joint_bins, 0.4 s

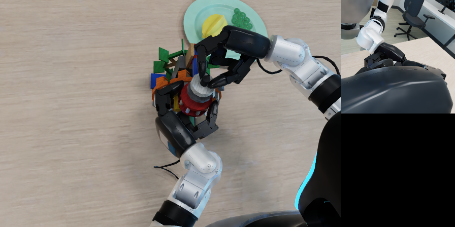R joints -83 -38 61 36 36 -28 29, 297 36 237, -71 59 -38, 47 80 36, 14, tips -31 75 131, -33 95 124, -59 42 53. L joints -17 -1 -30 -13 -12 9 70, 298 37 178, 80 -54 25, 57 82 -5, 61, tips 29 47 120, 30 118 123, 54 44 49. Camera 6 210 728, 41 -20 -89, -6 -98 19

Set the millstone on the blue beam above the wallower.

138 107 132 85 122 154 90 0 128 128 128 128 128 128 128 128 128 128 128 128 128 128 128 128 48 128 128 128 128 128 128 128 128 128
